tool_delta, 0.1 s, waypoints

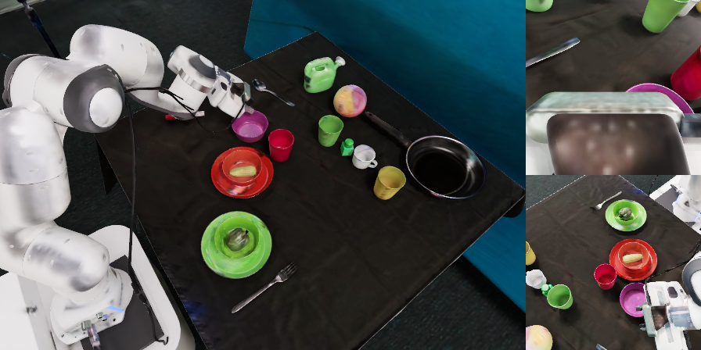R -40 793 782, 79 61 -11, 6 -25 -97, 41. Camera 860, 0 84 54, 100 0 0

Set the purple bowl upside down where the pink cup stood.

R477500516503499500496
